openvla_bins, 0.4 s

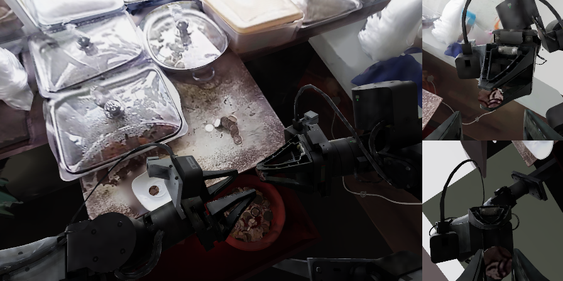R 90 48 375, -97 20 17, 26 77 58, 23. L 42 70 360, 87 -44 21, 43 47 -77, 49. Camera 566, -1 -42 -91

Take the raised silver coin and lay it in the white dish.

128 128 128 128 128 128 50 138 124 129 128 128 128 129
